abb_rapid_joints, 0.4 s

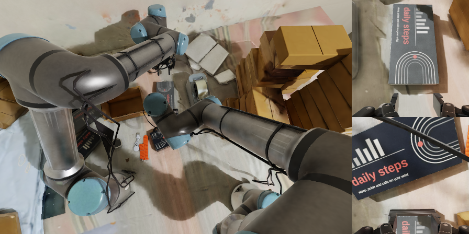R joints 128 -75 121 -151 -99 31, 375 100 54, 29 3 -96, -10 99 0, 56. L joints 66 -53 78 -101 -97 -30, 631 130 60, -26 -2 -97, -11 99 1, 56. Camera 81 2 761, 37 5 -93, 7 -100 -3
T_ROB_R: MoveAbsJ [127.6,-75.0,121.1,-150.6,-99.1,30.7], vmax, fine, tool0;
T_ROB_R: g_MoveTo 56.1;
T_ROB_L: MoveAbsJ [65.6,-53.1,77.7,-101.3,-97.0,-30.0], vmax, fine, tool0;
T_ROB_L: g_MoveTo 56.4;

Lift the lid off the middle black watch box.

T_ROB_R: MoveAbsJ [127.5,-72.9,121.6,-153.3,-99.0,30.5], vmax, fine, tool0;
T_ROB_R: g_MoveTo 56.4;
T_ROB_L: MoveAbsJ [65.4,-53.0,80.0,-104.4,-96.9,-30.2], vmax, fine, tool0;
T_ROB_L: g_MoveTo 56.6;
